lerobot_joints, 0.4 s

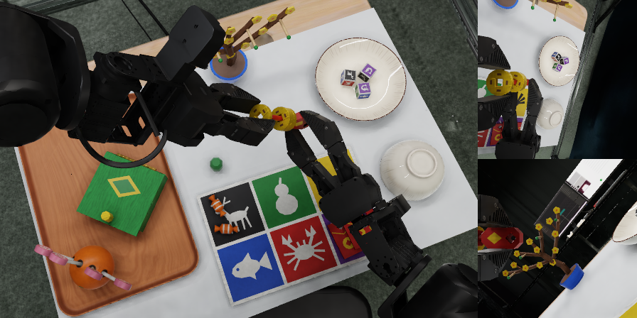R joints 19 -38 32 -115 -160 0 22, 404 -63 166, 87 50 0, -38 66 -64, 28. L joints -76 58 -77 -123 98 52 9, 384 11 252, 19 -62 -76, -85 -49 19, 35. Camera 150 39 877, 26 0 -96, -1 -100 0
{"right_j1.pos": 18.7, "right_j2.pos": -38.3, "right_j3.pos": 32.1, "right_j4.pos": -115.2, "right_j5.pos": -159.7, "right_j6.pos": -0.2, "right_j7.pos": 21.9, "right_grip.pos": 26, "left_j1.pos": -75.8, "left_j2.pos": 57.7, "left_j3.pos": -76.9, "left_j4.pos": -123.4, "left_j5.pos": 97.9, "left_j6.pos": 51.9, "left_j7.pos": 9.0, "left_grip.pos": 33}

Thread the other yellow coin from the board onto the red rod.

{"right_j1.pos": 18.7, "right_j2.pos": -38.3, "right_j3.pos": 32.1, "right_j4.pos": -115.2, "right_j5.pos": -159.7, "right_j6.pos": -0.2, "right_j7.pos": 21.9, "right_grip.pos": 0, "left_j1.pos": -75.1, "left_j2.pos": 56.0, "left_j3.pos": -77.3, "left_j4.pos": -122.2, "left_j5.pos": 97.1, "left_j6.pos": 51.5, "left_j7.pos": 9.6, "left_grip.pos": 0}
